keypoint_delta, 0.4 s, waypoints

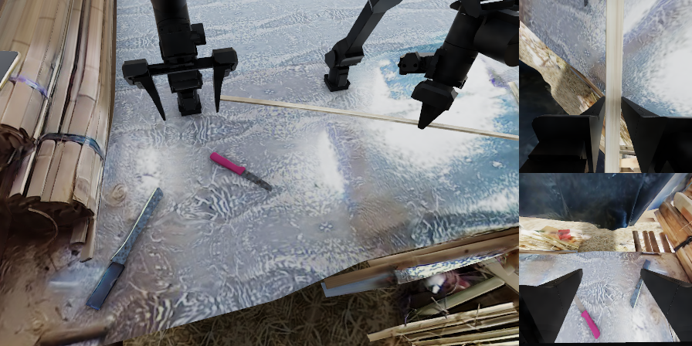R -119 400 459, 18 65 -73, -97 -1 -25, 86. L 316 459 492, -17 95 -27, 56 32 77, 18. Camera 690, 0 78 62, 100 0 0

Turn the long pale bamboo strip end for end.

R500500500500500500500500500 L370654441517495586523519627
